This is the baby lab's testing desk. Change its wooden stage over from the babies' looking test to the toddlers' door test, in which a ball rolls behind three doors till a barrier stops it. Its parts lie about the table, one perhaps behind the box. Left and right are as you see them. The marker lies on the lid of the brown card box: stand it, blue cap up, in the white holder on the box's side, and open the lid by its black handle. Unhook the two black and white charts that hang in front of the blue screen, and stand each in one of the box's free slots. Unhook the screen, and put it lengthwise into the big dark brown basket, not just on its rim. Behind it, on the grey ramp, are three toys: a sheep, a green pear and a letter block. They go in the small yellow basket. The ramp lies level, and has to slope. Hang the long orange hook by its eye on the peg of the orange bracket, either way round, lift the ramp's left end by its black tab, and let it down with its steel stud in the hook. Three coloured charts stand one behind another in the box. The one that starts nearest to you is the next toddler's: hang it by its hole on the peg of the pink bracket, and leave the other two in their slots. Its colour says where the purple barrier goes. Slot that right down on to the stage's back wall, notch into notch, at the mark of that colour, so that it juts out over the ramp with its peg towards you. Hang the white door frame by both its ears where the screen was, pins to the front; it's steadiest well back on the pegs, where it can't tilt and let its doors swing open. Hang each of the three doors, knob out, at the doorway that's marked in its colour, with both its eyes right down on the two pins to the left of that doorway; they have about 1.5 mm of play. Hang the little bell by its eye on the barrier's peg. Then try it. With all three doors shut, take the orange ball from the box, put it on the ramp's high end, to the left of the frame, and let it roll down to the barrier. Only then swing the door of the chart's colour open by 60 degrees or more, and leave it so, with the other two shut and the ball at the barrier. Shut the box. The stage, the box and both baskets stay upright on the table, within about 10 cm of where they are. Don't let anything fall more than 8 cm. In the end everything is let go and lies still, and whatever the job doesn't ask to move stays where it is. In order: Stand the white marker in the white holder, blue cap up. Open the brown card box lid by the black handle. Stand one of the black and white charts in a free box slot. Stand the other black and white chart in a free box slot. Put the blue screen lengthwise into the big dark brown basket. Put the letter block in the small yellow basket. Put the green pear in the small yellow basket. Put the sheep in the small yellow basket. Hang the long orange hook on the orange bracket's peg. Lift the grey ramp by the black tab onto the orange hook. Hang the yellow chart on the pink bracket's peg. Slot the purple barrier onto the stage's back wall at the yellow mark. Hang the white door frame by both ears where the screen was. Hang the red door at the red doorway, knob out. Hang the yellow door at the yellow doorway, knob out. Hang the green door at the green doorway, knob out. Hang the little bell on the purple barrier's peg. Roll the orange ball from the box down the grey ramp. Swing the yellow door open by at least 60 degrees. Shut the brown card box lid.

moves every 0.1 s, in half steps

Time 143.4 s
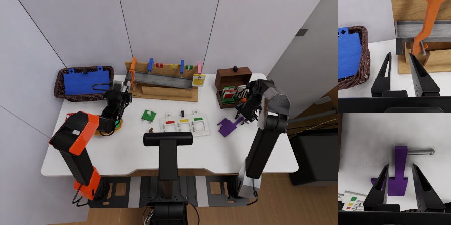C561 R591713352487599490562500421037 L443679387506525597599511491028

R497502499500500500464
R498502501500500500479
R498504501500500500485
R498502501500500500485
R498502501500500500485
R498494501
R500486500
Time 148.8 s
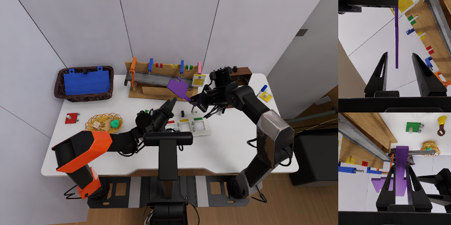C561 R520664354437570533460508409016 L503654349552504585447580529040

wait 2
L504498509500500500491
L507498517498498501491
L516500528498498501494
L525500537
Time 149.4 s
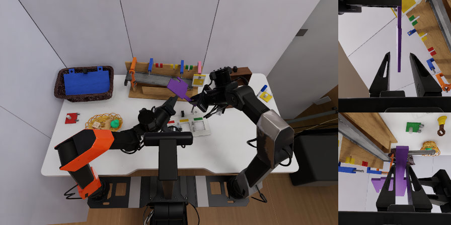C561 R520664354437570533460508409016 L505653352552504585447580529031

L524502536497500499500
L520506531
L515504524
L510504519
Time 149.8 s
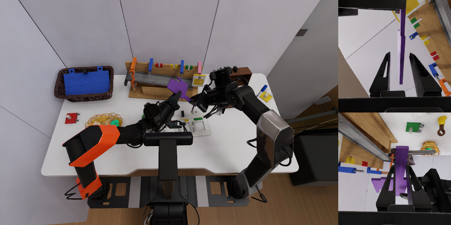C561 R520664354437570533460508409016 L509653358552504585448580528031

L505504511
L502504506
L501502502500498500470
L498502501500498500470
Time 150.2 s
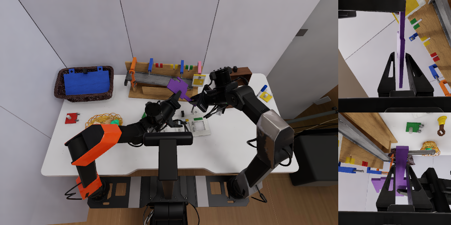C561 R520664354437570533460508409016 L509654359552504585447580528011

L498502501500500500484
hold
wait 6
R500500500500500500514
R500500500500500500513
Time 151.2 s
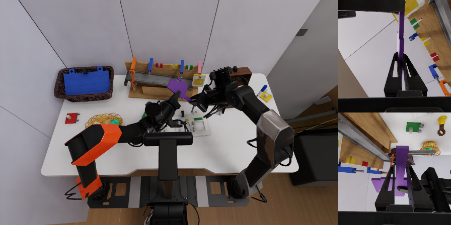C561 R520664354437570533460508409022 L509654359552504585447580528006

R500500500500500500510
hold
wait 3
R508488494
R518476490501498502500
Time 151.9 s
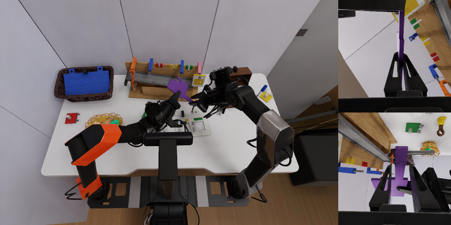C561 R521664353437570533461507408028 L509654359552504585447580528006

R532462484
R544450481
R536456483
R526466489
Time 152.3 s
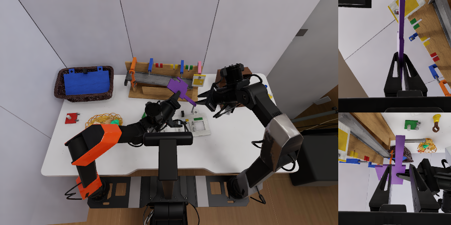C561 R527656350436569533461508408028 L509654359552504585447580528006

R513484495
R506494498
hold
hold
R503502501505498496500
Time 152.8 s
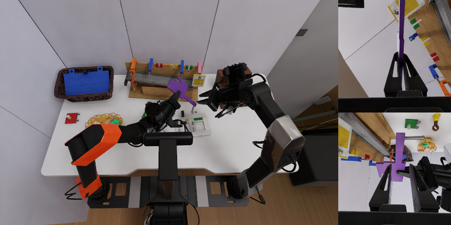C561 R528655349436569533462509408028 L509654359552504585447580528006

R505506502511496491500
R509510507526488485500
R512510508538480477500
R514510507544480475500
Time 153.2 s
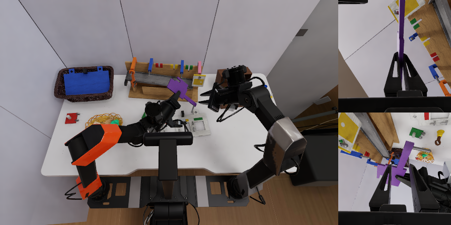C561 R530658352442570542474532409028 L509654359552504585447580528006

R514506507549478477500
R517506508549478477500
R519504509549480477500
R519504509550480474500
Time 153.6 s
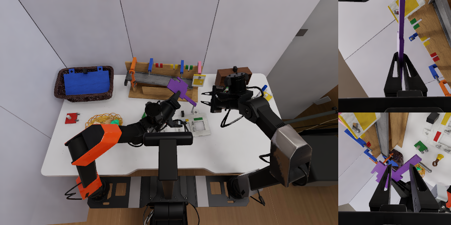C561 R533659354445562556498566425028 L509654359552504585447580528006

R517504510548480475500
R517504510548480475500
R518504512550480474500
R518504512549482473500
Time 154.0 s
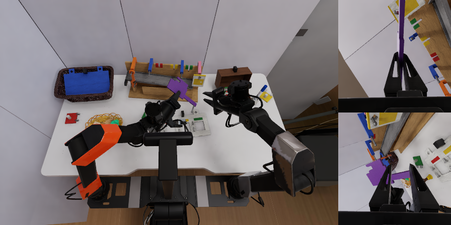C561 R536660357446550568523586455028 L509654359552504585447580528006

R518506512547484472500
R515506511547484472500
R514506512546484470500
R512510512545484468500 L500500500497498493496
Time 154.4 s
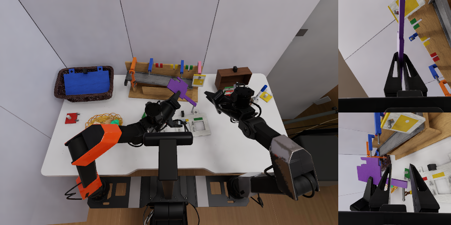C561 R538661360446537576547588490028 L509653359552504585448581528006

R512512512545486468500 L499500498494496485496
R511514511545486468500 L498498501491492469496
R511512511544486466500 L499498503488490455496
R509514511542488465500 L502498504486492447496
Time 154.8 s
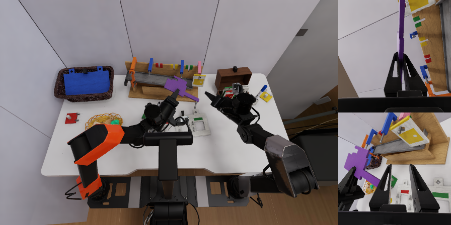C561 R540661362445523580567570525028 L508651360547497588472594519006

R507514510542488467500 L500498504486492445496
R507514510542486467500 L499498509486492445496
R507514512542486465500 L499496509486492445496
R508514514542488465500 L498498512486494445496
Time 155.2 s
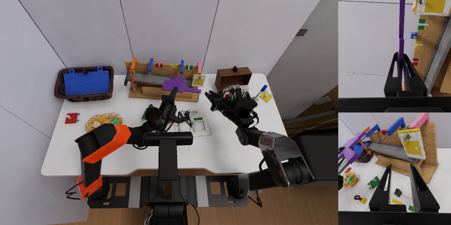C561 R540661364441510580577538552028 L507650362538489592512599507006

R508514514542486467500 L499498513485494443496
R508516514538488471500 L494500518485494443496
R510518518532490473500 L493502518487494443496
R505516513522492480500 L492502517487496443496
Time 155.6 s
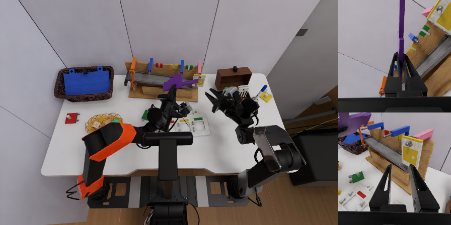C561 R541662366434501575575505566028 L505650364529484595553585498006

R507512510512496488500 L492504517487496443496
R504508505505498496500 L490504517487496443496
R503504503 L493504518487498445496
R503504501 L493506518489498444496
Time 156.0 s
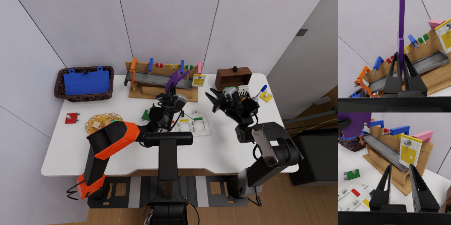C561 R541663367433501574574500567028 L503650368520483597584554492006

L491506519490498441496
L495510524491498443496
L496512528492498445496
L500514535495498457496
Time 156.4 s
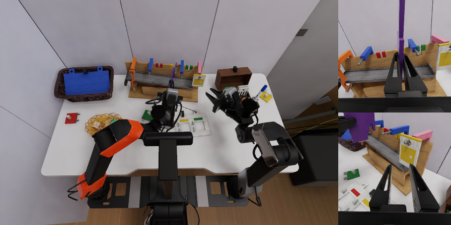C561 R542664367433501575575500567028 L502651372512483598599514491006

L501514539496498469496
L504514550497498484496
L510512559500500494496
L511512571
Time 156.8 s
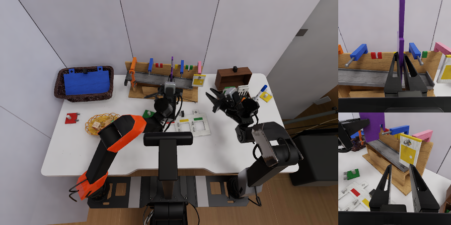C561 R542664367433501575575500567028 L502653382509482598600502491006

L509512579
L509512577
L509512572
L509512553
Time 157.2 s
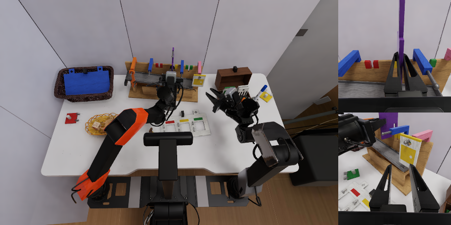C561 R542664367433501575575500567028 L503654396509482598600502491006

L507510536
L507506517
L504502505
hold
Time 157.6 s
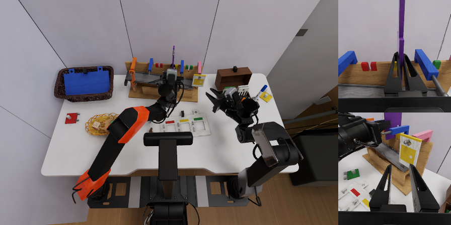C561 R542664367433501575575500567028 L504655399509483598600502491006

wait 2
L507500497501500497496
L512502493502502495496
L508512494
L506522498
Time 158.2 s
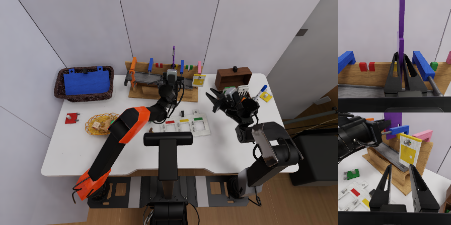C561 R542664367433501575575500567028 L505655399509481598600499491006

L502528499
L501532502
L501532502
L501530502
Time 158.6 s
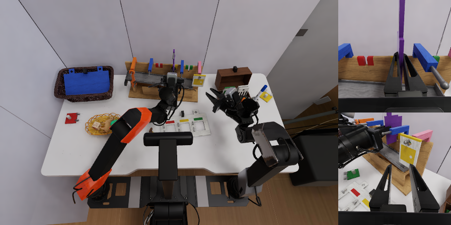C561 R542664367433501575575500567028 L505660399509481598600499491006

L502530499
L500528500
L501530502
L501530502
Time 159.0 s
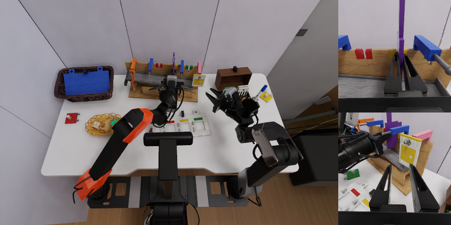C561 R542664367433501575575500567028 L505664399509481598600499491006

L501530502
L501530502
L500528500
L500526500
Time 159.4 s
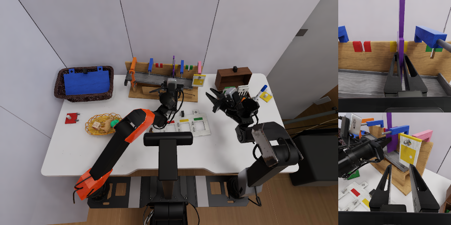C561 R542664367433501575575500567028 L505668399509481598600499491006

L500516500
L501508502
hold
L500504500
L500506500
L500506500
hold
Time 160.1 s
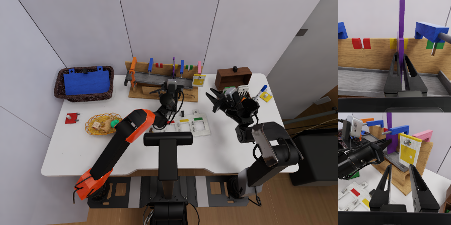C561 R542664367433501575575500567028 L505670399509481598600499491006

R496502500497504499519 L500502500499500503514
R490504498492506497519 L500502500499500503510
R476518490477508492510 L500502500498500501506
R469524487467510490500
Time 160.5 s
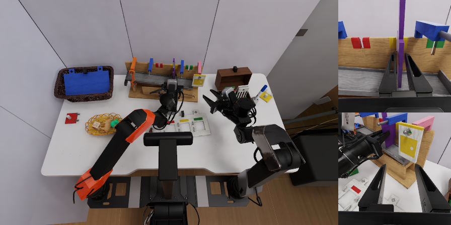C561 R540669367439514578579505561046 L505670399509482598600500490015

R458526483459510489500 L498496486
R456528484453512487500 L499492472
R452528484450512484500 L496488445499498503500
R451530486447512483500 L497486421495500504500
